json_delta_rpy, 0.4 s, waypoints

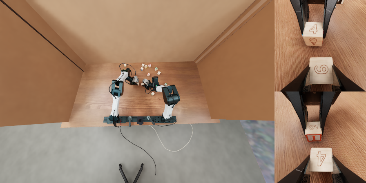R 411 -43 29, 33 76 -55, 92 -38 4, 31. L 422 23 22, -25 -76 -59, -95 32 -1, 29. Camera 27 36 906, 32 -1 -95, -1 -100 1

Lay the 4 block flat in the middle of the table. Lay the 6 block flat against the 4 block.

{"right": {"position": {"x": -5.8, "y": 5.4, "z": 1.8}, "rotation": {"roll": 1.2, "pitch": -0.3, "yaw": 2.2}, "grip": 0.17}, "left": {"position": {"x": -1.9, "y": -8.8, "z": -3.1}, "rotation": {"roll": -1.8, "pitch": 0.5, "yaw": -1.1}, "grip": 0.17}}
